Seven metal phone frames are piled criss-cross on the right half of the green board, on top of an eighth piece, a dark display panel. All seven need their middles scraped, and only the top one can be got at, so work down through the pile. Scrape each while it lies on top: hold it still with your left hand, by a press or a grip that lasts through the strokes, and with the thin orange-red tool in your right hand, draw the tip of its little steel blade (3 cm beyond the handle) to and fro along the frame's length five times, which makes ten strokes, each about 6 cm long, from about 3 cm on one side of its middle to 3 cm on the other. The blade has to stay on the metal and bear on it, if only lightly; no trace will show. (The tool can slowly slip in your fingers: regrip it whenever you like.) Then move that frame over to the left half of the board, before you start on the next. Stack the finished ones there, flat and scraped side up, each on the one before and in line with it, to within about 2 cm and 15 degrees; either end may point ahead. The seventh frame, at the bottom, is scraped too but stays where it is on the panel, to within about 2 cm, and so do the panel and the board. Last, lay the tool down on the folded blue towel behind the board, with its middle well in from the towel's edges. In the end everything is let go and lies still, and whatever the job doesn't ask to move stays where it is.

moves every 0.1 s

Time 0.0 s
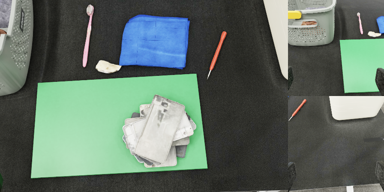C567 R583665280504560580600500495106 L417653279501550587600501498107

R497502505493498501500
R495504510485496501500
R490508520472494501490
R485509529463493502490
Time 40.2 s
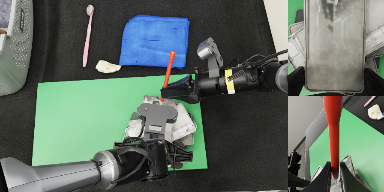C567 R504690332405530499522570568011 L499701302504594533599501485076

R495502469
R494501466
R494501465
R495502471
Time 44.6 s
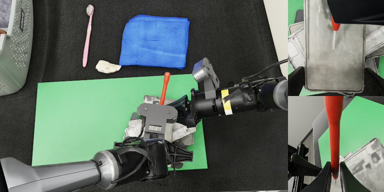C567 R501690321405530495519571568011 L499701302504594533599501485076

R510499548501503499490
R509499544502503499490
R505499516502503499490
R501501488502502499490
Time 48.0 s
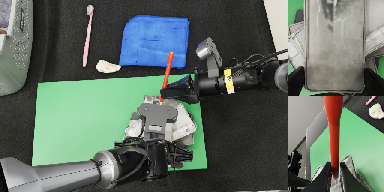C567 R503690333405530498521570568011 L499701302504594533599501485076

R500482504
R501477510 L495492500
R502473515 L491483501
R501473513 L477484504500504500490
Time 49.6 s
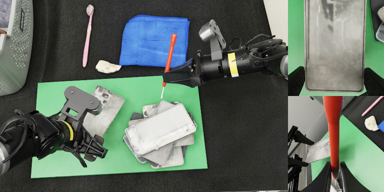C567 R505683340405532499522570568011 L457697309514595526587501450076

L463497510502513498490
L465497510502512498490
L475508508503508498490
L484516506503504498490
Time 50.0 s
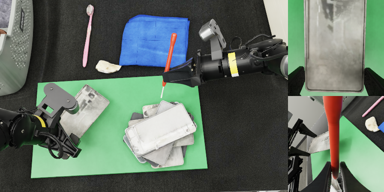C567 R505683340405531499522570568011 L447698311518595524580500441076

L490521505503501498490
L492521505
L494516505
L497513505
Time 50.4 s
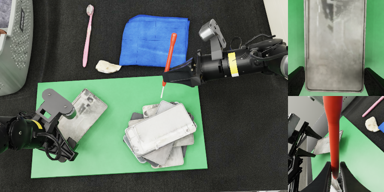C567 R505682340405531499522570568011 L445705311520595525579499439076

L498511504
L499511503
L499510503
L499510503
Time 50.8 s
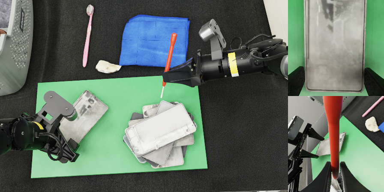C567 R505682340405531499522570568011 L445708311520595525579499439076

L498510503
L498508502
L498505502
L498502502
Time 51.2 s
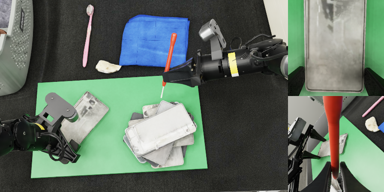C567 R505682340405531499522570568011 L445710311520595525579499439076

L498501502
L498501502
L498501502
L498501502
hold
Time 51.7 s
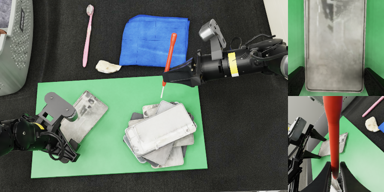C567 R505682340405531499522570568011 L444710312520594526580500439076

hold
hold
hold
R502501497500503500490 L500500499499500500514
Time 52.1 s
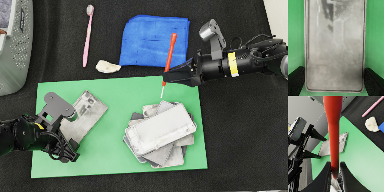C567 R505682340405531499522570568011 L444711312520594526580500440077

R505502495500506500490 L500500499499500500513
R510504491500512500490 L500498499500500500509
R513506488500517499490 L500496499
R515507487500520499490 L503486499
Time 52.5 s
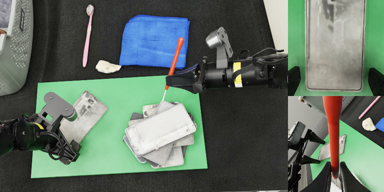C567 R507682337406531512531570564011 L444710312520594526580500440088

R516507487500521499490 L505475499
R517507487500521499490 L523468498500507500500
R516507486500520498490 L542466497500514500500
R515506485500520498490 L556469495500519500500
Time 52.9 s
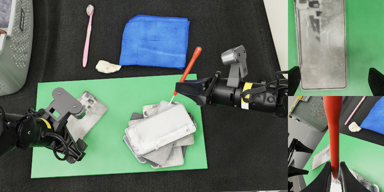C567 R513682333411531534546570555011 L452703311522595524574500433088

R515507484500520498490 L561471495500520500500
R515507484500520498490 L563476494500521500500
R516507484500520498490 L563483493500521500500
R516507484500520498490 L563491491499521501500
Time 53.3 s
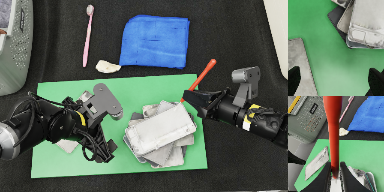C567 R518683328422531554558570543011 L473696310528594519557500418088

R517507484500520498490 L564495491499521501500
R515507487500516498490 L554498493500516501500
R513507489500513498490 L543498494500512501500
R508505492500507498490 L524498496500506501500
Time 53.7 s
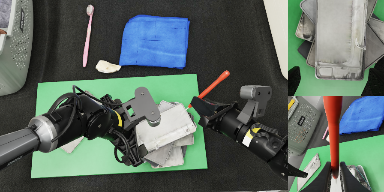C567 R523684325434533568566569531011 L490696308531594514542499409088

R503503494 L511498498500503501500
R500501496 L503498499
R498502495 L502498499
R498502495 L502497499
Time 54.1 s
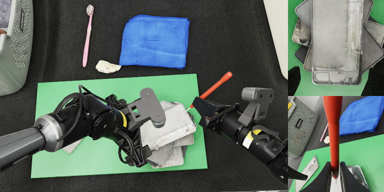C567 R523684325436533569567569529011 L491696308530594513541500409088

R498502495 L502497499
R499502495 L502498499
R499501497 L501498500
hold
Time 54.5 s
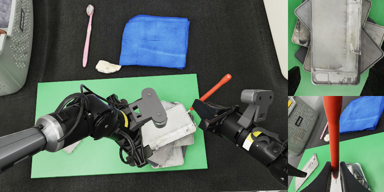C567 R523685324435533569567568530011 L491695308530595513541500409088

hold
hold
hold
R497505498 L500505499
R494508497 L500510499
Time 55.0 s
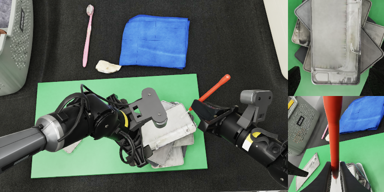C567 R522685323434532568566568532011 L491696308530595513541500409088

R494508497 L501510499
R496510498 L500512499
R497510498 L500512498
R496511498 L500512498500499500500
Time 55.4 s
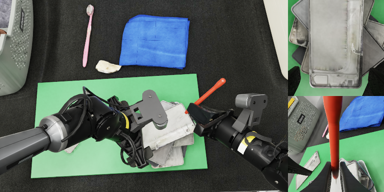C567 R520687322434532568566568532011 L491698308529595513541500409088

R497510499 L500511498
R499507500 L500511499
R500505500 L500511499
R501504500 L500509499
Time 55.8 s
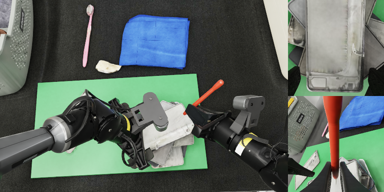C567 R519687322434532568566568532011 L492701308529595513541500409088

R501505500 L500506499
R501505500 L500504499
R501504500 L499503498
R501502500 L499503498
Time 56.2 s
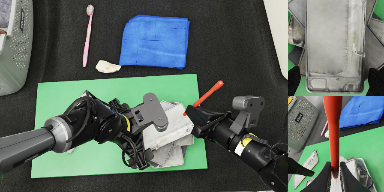C567 R520688322435533568567568531011 L492702308529595513541500409088

L499503498
hold
hold
hold
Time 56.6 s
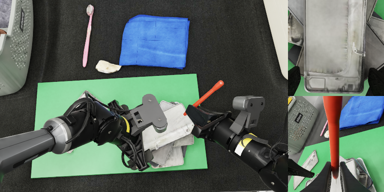C567 R520688322435533569567568531011 L491702307529595513542500409088

hold
hold
R499506500 L500500500500500500471
R498512499 L500500500500500500471
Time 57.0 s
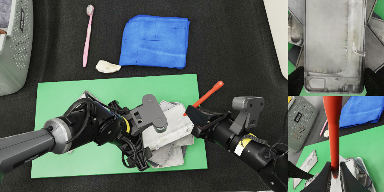C567 R519690322435533568567568531011 L491702307529595513542500409075

R498510499 L500499500500500500484
R499504500 L500500500500500500486
R500503499 L500500501500500500486
R501503499 L500500500500500500486
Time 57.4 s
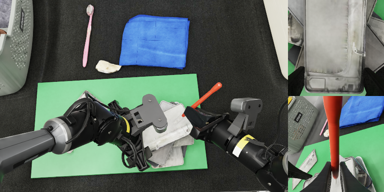C567 R519691322435532569566568531011 L491702307529595513542499409074

R501503499
R501503499
R501503499
R501503499
R501502499
R501502499
R500502499
R500502499
R500502499
R500502499
R500502499
R500502499
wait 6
R487502494
R473502488
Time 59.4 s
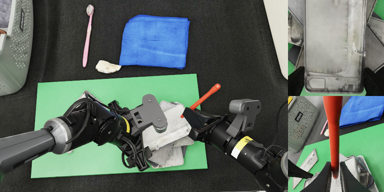C567 R517691321435532569566568532011 L491702307529595513542500409074

R471502488
R467502488
R463502486
R467502487
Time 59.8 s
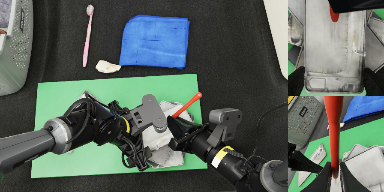C567 R508691317435531569566568532011 L491702307529595513542500409074

R494502499
R518502510
R524502512
R533501515
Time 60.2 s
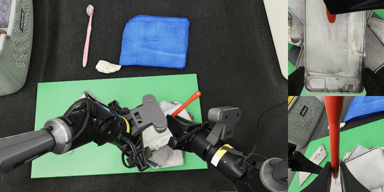C567 R507691318434531568566568533011 L491702307529595513542500409074

R538500517
R534500515
R508500502
R482500491
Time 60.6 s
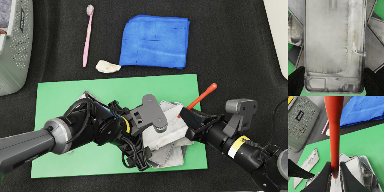C567 R516691322434531568566568532011 L492702307529595513542500409074

R477500489
R470502486
R464502485
R467502487
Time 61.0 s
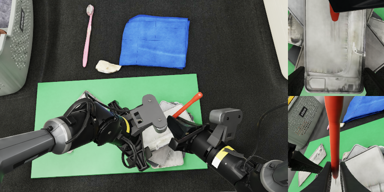C567 R508691317435531569566568532011 L491702307529595513542500409074

R493502499
R518502510
R524502512
R532501515
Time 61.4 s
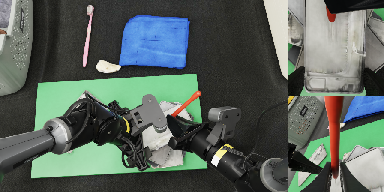C567 R509691318434531568566568533011 L491702307529595513542500409074

R538500517
R534500515
R507500502
R482500491
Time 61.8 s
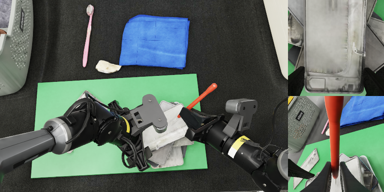C567 R516691321434531569566568532011 L492702307529595513542500409074

R477500489
R470501486
R464502485
R467502487
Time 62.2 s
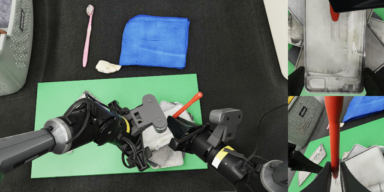C567 R507691316435531569566568532011 L491702307529595513542499409074

R493502499
R518502510
R524502512
R532500515
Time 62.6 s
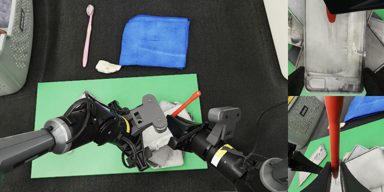C567 R507691317434531568566568533011 L491702307529595513542499409074

R538500517
R534500515
R507500502
R482500491
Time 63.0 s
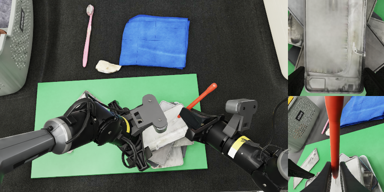C567 R516691321434531569566568532011 L492702307529595513542499409074

R477500489
R470501486
R464502486
R467502488
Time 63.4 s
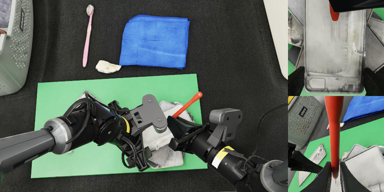C567 R507691316435531569566568532011 L491702307529595513542499409074

R493502499
R518502510
R524502512
R532500515
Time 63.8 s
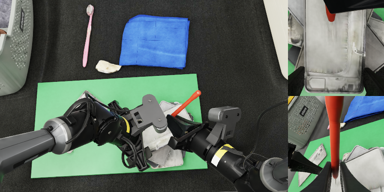C567 R509691318434531568566568533011 L491702307529595513542499409074

R537500516
R534500514
R507499502
R483499491
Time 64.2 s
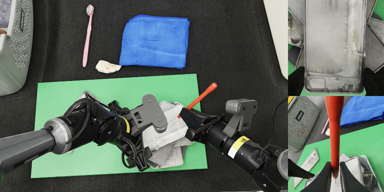C567 R516691321434532569566568532011 L491702307529595513542499409074

R477500489
R470502486
R463502486
R466502488
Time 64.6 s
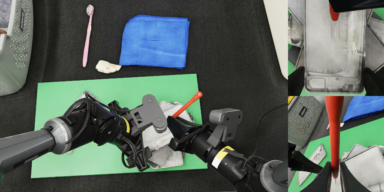C567 R507691316435531569566568532011 L491702307529595513542499409074

R492502499
R514502508
R524502512
R520500510
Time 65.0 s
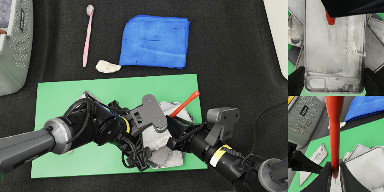C567 R508691318434531568566568533011 L491702307529595513542499409074

R520500509
R519500508
R520500509
R517500507
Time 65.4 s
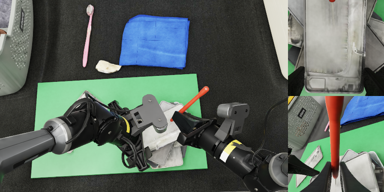C567 R513691320434531568566568533011 L491702307529595513542499409074

R515500506
R513500506
R513499506
R513499506
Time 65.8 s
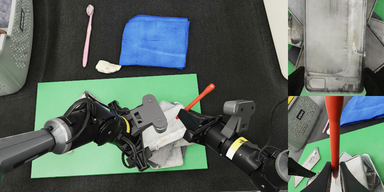C567 R516691321434531568566568533011 L491702307529595513542499409074

R513500506
R509500504
R507499503
R505500502
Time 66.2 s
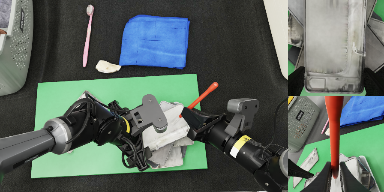C567 R517691322434531568566568533011 L491702307529595513542499409074

R505499502
R505499502
R505500502
R503500502
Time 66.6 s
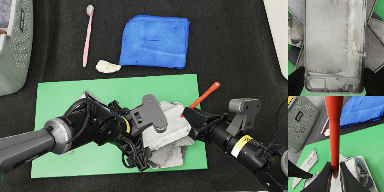C567 R518691322434532568566568532011 L491702307529595513542499409074

R502499501
R501500501
hold
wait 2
R502491501
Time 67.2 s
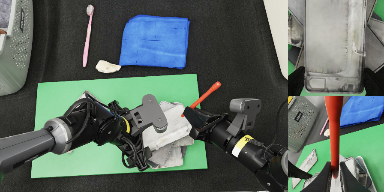C567 R519691322435532569566568532011 L491702307529595513542499409074

R503482502
R508477504 L495491501
R509473506 L491483502
R507474507503499504490 L476484503500496500490
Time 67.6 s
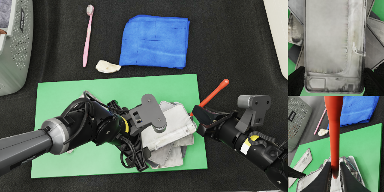C567 R524689322437538568570566528011 L490700307529595513542499409074

R503476507504498505490 L464488505500491500490
R500480507504498505490 L460494505500489500490
R497482505503498505490 L458497505501486500490
R494482505504499506490 L457498506501485499490
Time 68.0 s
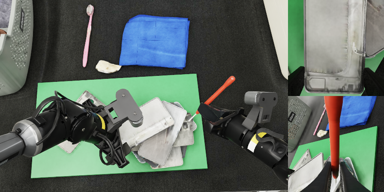C567 R526688323437539567570566527011 L478698308527595515552499415074

R492481505505499506490 L460497507501485499490
R492481505505499506490 L460497507501485499490
R492481505505499506490 L458497507501484499490
R492481505505499506490 L460498507501485499490
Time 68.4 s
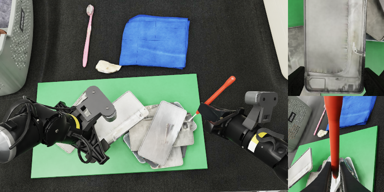C567 R526687323437538567569567527011 L464698309524595520565499424074

R493483505505499505490 L459499506501484500490
R494486504504499504490 L458498506502484499490
R496491503503499503490 L460498506502485499490
R498496501 L467507505502489500490
